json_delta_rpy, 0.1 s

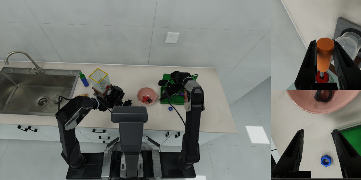R 382 -209 111, -6 54 -84, 87 -39 -31, 41. L 377 78 144, 67 -24 -70, -59 39 -71, 22. Camera -95 -14 981, 52 -1 -85, 0 -100 1

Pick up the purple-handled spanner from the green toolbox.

{"right": {"position": {"x": 2.8, "y": -6.9, "z": -1.2}, "rotation": {"roll": -0.9, "pitch": -1.0, "yaw": 0.4}}, "left": {"grip": 0.00}}
